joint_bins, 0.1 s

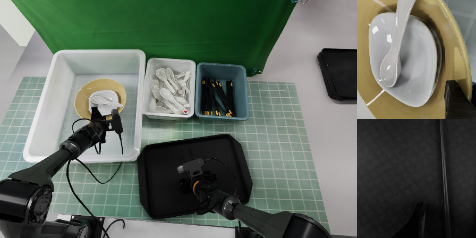R joints 55 92 -34 -45 19 75, 207 -84 16, 38 14 -92, 38 -92 1, 69. L joints -5 96 -49 52 16 22, 405 305 70, 58 17 -79, -77 -21 -61, 5. Camera 63 -19 845, 44 1 -90, 6 -100 2

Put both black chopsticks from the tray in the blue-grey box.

128 128 128 127 128 128 70 128 128 128 128 128 128 0
